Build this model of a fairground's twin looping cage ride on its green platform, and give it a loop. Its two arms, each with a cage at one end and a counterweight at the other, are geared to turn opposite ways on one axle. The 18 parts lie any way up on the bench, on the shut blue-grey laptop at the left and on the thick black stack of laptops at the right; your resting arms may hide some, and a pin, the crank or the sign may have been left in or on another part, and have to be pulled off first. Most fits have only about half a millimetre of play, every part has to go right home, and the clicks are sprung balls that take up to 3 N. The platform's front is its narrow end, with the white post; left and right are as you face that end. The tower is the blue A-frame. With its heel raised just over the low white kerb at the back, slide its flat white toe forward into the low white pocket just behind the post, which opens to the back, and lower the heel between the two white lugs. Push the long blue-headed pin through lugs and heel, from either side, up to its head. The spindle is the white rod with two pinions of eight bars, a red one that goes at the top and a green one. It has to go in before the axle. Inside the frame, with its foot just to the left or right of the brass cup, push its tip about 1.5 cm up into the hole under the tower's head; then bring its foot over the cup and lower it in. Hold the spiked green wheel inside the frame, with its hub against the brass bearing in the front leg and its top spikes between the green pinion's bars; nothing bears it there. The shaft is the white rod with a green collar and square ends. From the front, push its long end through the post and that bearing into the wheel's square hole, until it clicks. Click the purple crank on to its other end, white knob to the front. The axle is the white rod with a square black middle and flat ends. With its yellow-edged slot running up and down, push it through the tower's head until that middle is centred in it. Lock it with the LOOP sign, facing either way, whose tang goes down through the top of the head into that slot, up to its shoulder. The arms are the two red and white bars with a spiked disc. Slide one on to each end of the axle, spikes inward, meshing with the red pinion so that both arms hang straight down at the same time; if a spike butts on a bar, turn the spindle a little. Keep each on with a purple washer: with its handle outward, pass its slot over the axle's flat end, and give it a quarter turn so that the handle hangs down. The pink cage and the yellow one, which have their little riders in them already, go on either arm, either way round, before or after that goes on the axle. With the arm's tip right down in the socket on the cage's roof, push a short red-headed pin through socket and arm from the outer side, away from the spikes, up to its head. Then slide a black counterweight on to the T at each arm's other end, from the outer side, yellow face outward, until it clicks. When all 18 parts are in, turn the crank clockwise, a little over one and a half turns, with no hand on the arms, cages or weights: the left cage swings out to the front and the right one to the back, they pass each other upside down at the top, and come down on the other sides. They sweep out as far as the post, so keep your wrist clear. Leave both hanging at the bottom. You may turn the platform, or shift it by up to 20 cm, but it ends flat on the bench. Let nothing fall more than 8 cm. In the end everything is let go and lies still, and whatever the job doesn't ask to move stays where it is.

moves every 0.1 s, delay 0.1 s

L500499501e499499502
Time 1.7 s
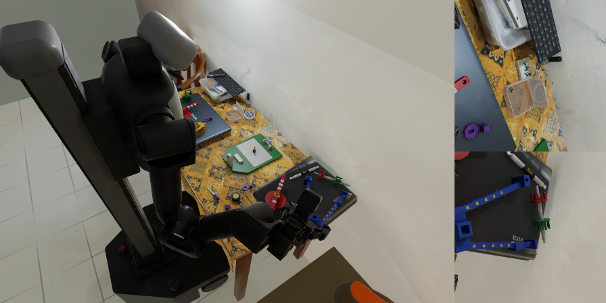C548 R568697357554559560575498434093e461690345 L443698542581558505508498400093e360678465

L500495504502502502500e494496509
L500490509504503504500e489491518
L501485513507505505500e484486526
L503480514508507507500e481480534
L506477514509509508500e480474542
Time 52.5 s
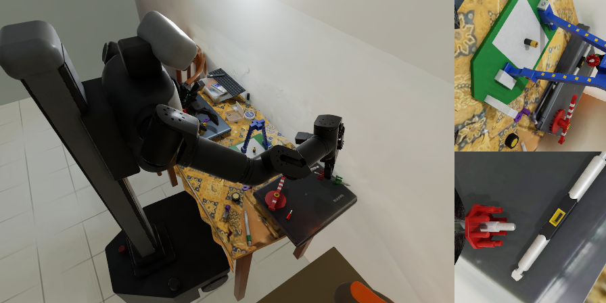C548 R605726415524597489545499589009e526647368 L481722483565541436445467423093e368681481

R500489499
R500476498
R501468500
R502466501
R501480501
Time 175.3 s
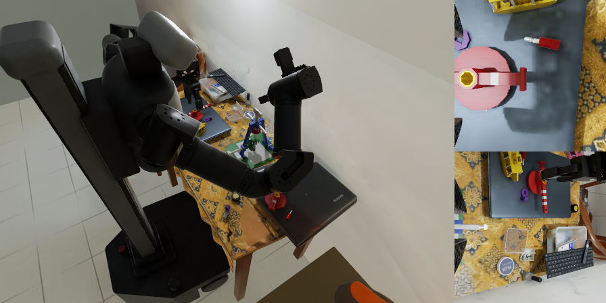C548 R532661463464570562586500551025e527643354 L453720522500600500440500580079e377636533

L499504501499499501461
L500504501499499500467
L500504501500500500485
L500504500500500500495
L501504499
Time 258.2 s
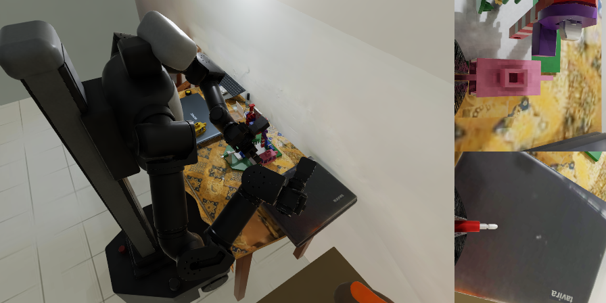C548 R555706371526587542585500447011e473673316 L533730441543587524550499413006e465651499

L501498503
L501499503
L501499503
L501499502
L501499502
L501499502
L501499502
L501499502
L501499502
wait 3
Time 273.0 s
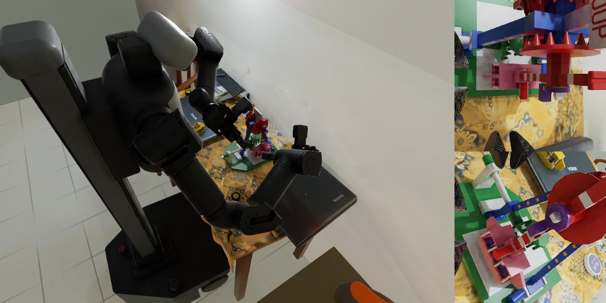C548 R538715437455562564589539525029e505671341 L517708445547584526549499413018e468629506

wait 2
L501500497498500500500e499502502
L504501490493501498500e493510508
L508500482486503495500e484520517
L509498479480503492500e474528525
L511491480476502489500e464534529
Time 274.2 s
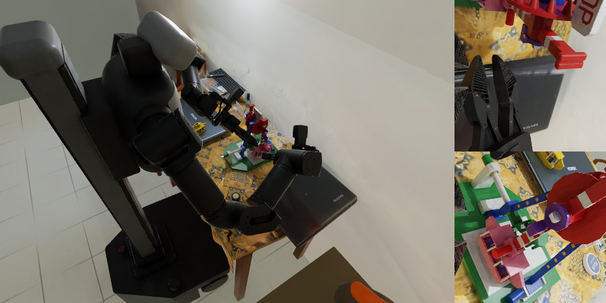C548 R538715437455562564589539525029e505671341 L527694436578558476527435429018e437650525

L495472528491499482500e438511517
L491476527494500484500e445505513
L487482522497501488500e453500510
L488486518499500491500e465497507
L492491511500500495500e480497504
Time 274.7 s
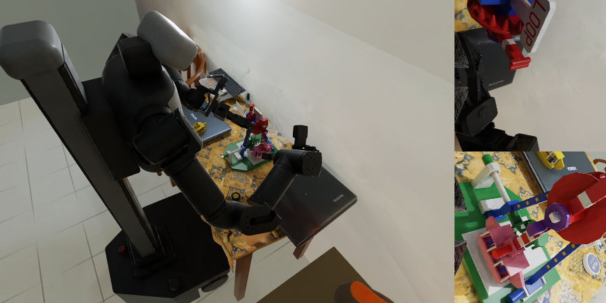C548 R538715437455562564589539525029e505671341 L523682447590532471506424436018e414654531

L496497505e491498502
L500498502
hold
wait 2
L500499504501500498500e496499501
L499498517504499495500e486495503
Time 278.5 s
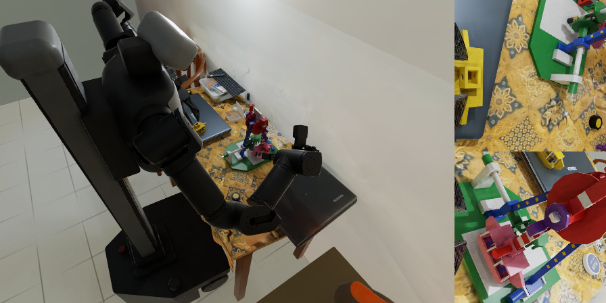C548 R538715437455562564589539525029e505671341 L457719493550570450430499429034e374604533

L502503497
L503503497
L503503498
L503503498
L502503498
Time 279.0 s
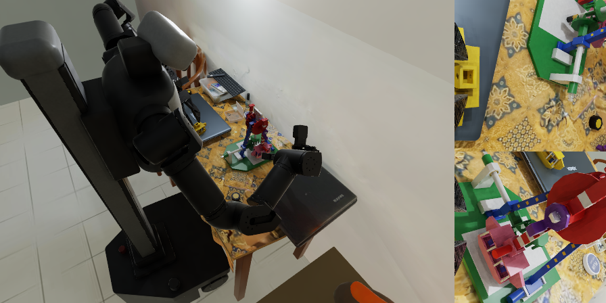C548 R538715437455562564589539525029e505671341 L458720492550570449429499429034e374606533

L502503498
L503503498
L503503498
L502503498
L501502499
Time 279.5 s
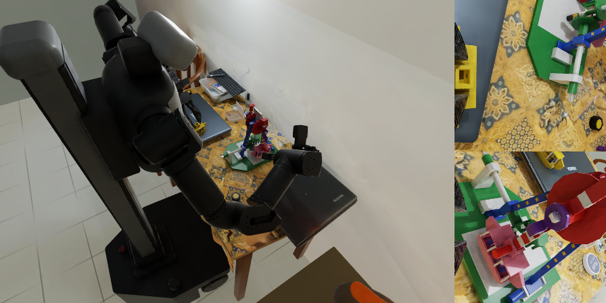C548 R538715437455562564589539525029e505671341 L459722491550570449429499429034e374608534

hold
hold
hold
L500500500500500500466
L500500501500500500466
L500500501500500500476
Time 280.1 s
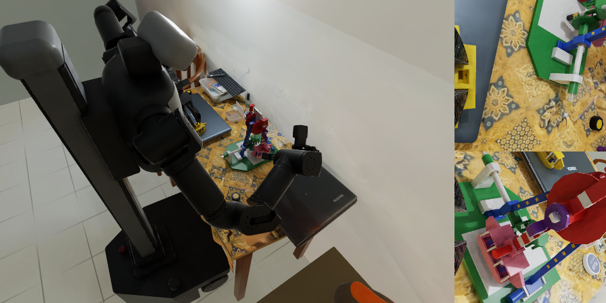C548 R538715437455562564589539525029e505671341 L459722491550570449429499429024e374607533

L500500500500500500477
L500500500500500500477
L500500500500500500477
L500476500
L500452500
L502440501
L502440501
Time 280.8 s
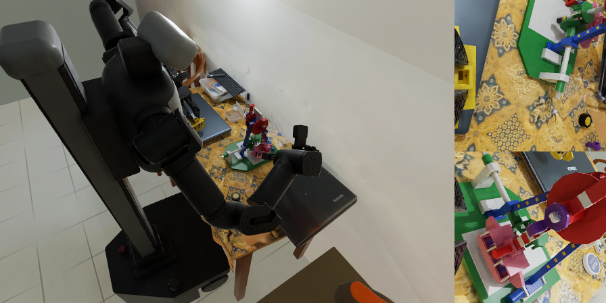C548 R538715437455562564589539525029e505671341 L459707490550570449430498429024e373598531

L502464501
L502487502
hold
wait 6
L501498494499503499490e500503502
L506492479499512495490e501511505
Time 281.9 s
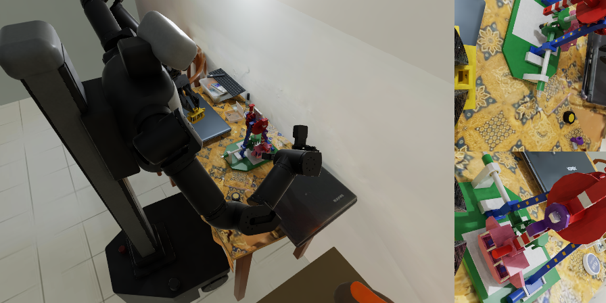C548 R538715437455562564589539525029e505671341 L459698490549570448428499430024e371589527

L510485462499524490490e502522511
L511478450500533486490e504532515
L508477449503540483490e506540516
L505479454507544480490e511545517
L504484466512543478490e515547516
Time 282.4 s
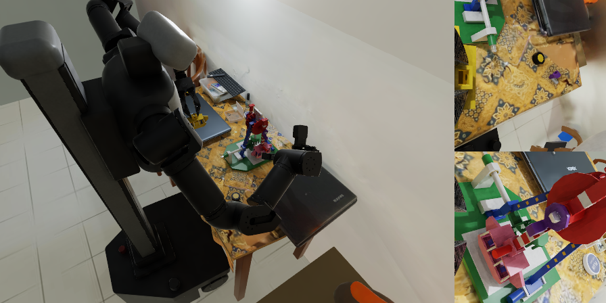C548 R538715437455562564589539525029e505671341 L460690467524564428403521486024e374603532

L507491482517540477490e518546513
L513495496520536478490e521544511
L521497506521529479490e523540509
L526497512520522481490e522532506
L523497512516515486490e518525503
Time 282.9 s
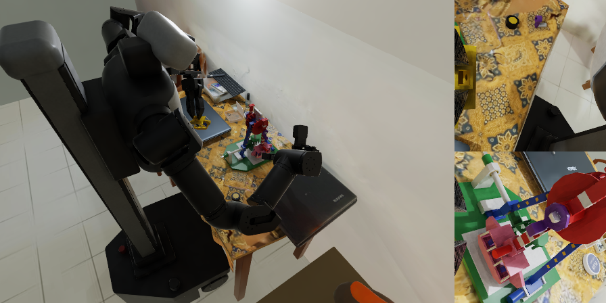C548 R538715437455562564589539525029e505671341 L466689467510583446428543554024e382622537

L517497508509507491490e511517501
L508498502503502496490e504507500
L503499500
hold
hold
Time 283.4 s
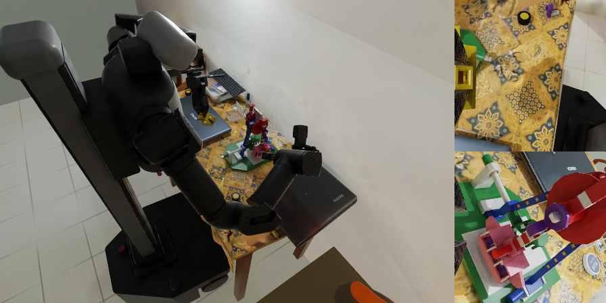C548 R538715437455562564589539525029e505670341 L470688469513587452435544562024e386627538

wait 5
R500500501499498498500e503497499
R499500502498494492500e508491495
R498499503497490485500e513482490
R494500501496486481500e517475485
R489504497495484480500e517471483
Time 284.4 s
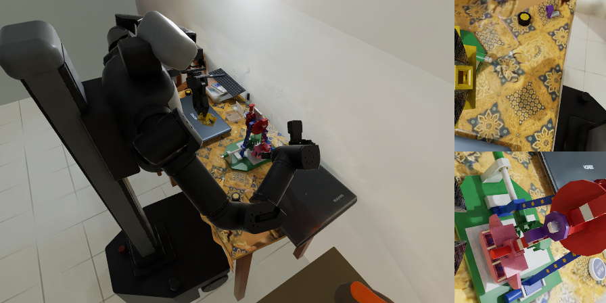C548 R537715437460572557591523534029e509665337 L470688469513587452435544562024e386627538

R485507493496485482500e515470481
R483508490496486486500e511472482
R485508488497489491500e508477486
R490505492498494495500e504485490
R496503495499498498500e502493495
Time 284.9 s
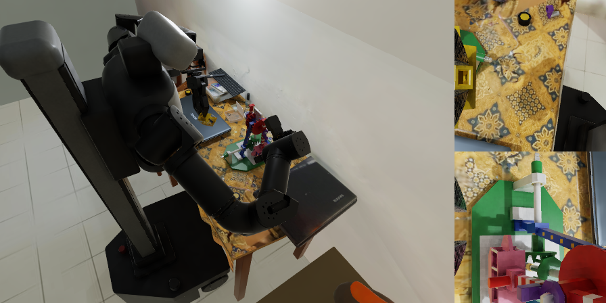C548 R530719433467583545585506552029e514654330 L470688469513587452435544562024e386627538

hold
hold
hold
hold
R495491509503496497500e503496500
R478469532511487491500e508488502
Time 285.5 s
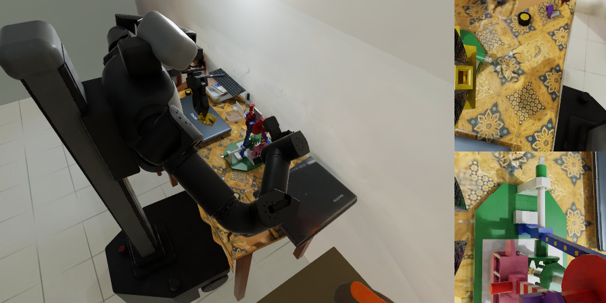C548 R529718434467583546584503554029e515650329 L470688469513587452435544562024e386627538

R452442553521476486500e514479504
R424425556527469486500e516471504
R407423541528468489500e515469502
R409435521523473493500e511472501
R437460506514483497500e507481500
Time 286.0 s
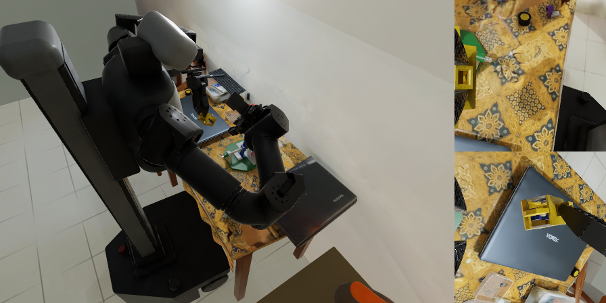C548 R492684457456565562548459577029e521641330 L470688469513587452435544562024e386627538

R474485500505493499500e503491500
R496498499
hold
hold
hold
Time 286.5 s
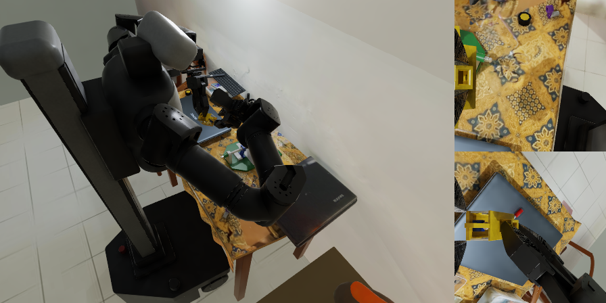C548 R486680457453563562543455578029e522637330 L470688469513587452435544562024e386627538

R499503502500500500492
R497506504500500500492
R496507505500500500494
R496507505
R497506503
R498505503500500500494
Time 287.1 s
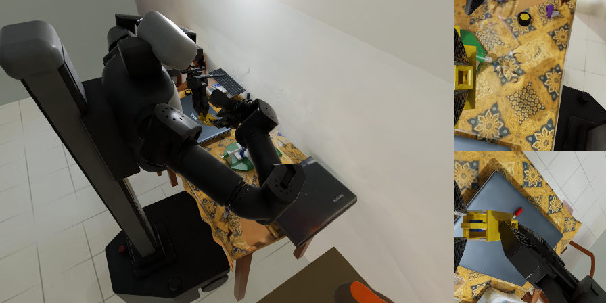C548 R484682459453562562543455578022e523638332 L470688469513587452435544562024e386627538

R498505504500500500494
R497504504
R497504503
R498504503
R498504503
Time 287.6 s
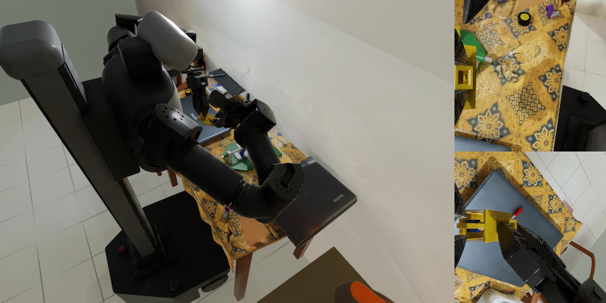C548 R483684460453562562543454578017e523639334 L470688469513587452435544562024e386627538

R498504503
R497504503
R497504503
R498504503
R498504503
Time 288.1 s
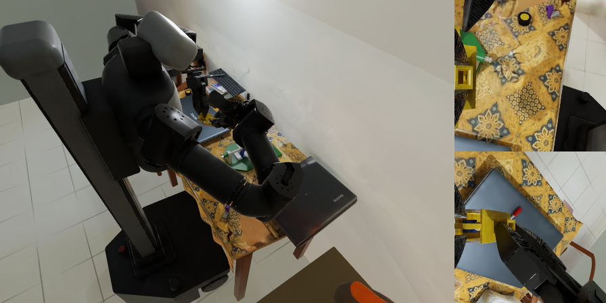C548 R482685462453562562543454578017e523641336 L470688469513587452435544562024e386627538

R498505503
R498504503
R499503502500500500483
R500501501500500500483
R500501500500500500489
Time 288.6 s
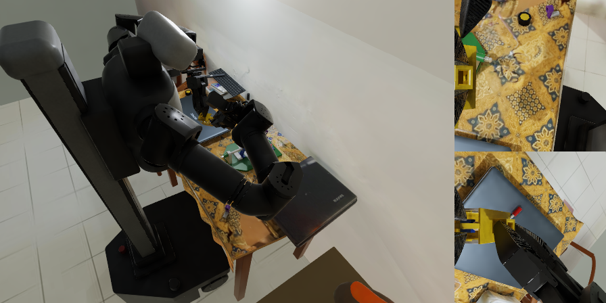C548 R481686463453562562543454578006e523641337 L470688469513587452435544562024e386627538

R500501500500500500495
R500501500500500500495
R500501500500500500495
R500501500
R500501500
R500500500
hold
L500500500500500500521
L500500500500500500521
L500500500500500500519
L500500500500500500508
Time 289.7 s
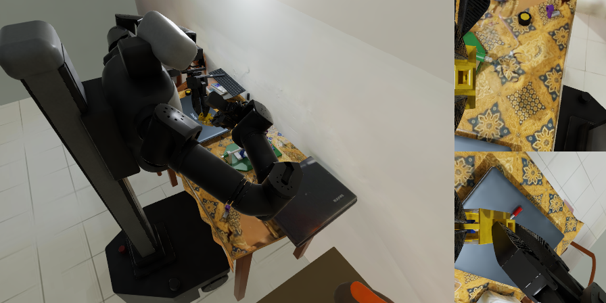C548 R481686463453562562543454578006e523641337 L470688469513587452435544562041e386627538

hold
hold
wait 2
L498477504
L497454509
L499444516
